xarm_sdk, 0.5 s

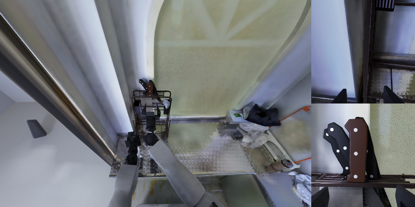R 629 87 431, 94 0 34, 0 -100 1, 67. L 564 225 184, 96 13 -26, 13 -99 -1, 36. Base. Camera 158 60 938, 69 0 -72, 0 -100 0
right.set_servo_cartesian([628.8, 87.1, 430.7, 1.0, -70.1, 178.9])
right.set_gripper_position(628)
left.set_servo_cartesian([563.6, 224.5, 183.6, -178.4, -75.0, 6.1])
left.set_gripper_position(339)
base.move(0.0, 0.0, 0.0)

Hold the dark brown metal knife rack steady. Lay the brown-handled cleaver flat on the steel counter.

right.set_servo_cartesian([686.4, 92.9, 447.8, 0.4, -70.7, 178.3])
right.set_gripper_position(523)
left.set_servo_cartesian([602.6, 225.1, 187.4, -178.9, -75.0, 6.9])
left.set_gripper_position(243)
base.move(-0.2, 0.2, 0.0)
